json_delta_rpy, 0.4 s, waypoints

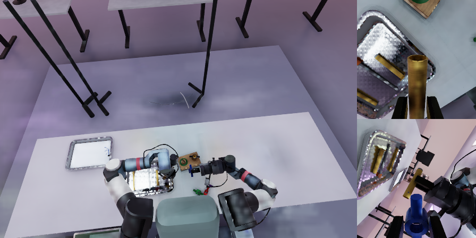R 264 -71 209, -1 99 -14, -45 12 89, 29. L 269 93 190, -1 0 -100, -67 -74 1, 20. Camera -94 23 1422, 53 -3 -85, -9 -100 -2

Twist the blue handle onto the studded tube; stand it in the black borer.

{"right": {"position": {"x": 0.1, "y": 0.1, "z": 0.0}, "rotation": {"roll": -0.5, "pitch": -0.1, "yaw": 0.0}, "grip": 0.00}, "left": {"position": {"x": -4.4, "y": -53.3, "z": 12.6}, "rotation": {"roll": 0.3, "pitch": -0.1, "yaw": -43.6}, "grip": 0.00}}
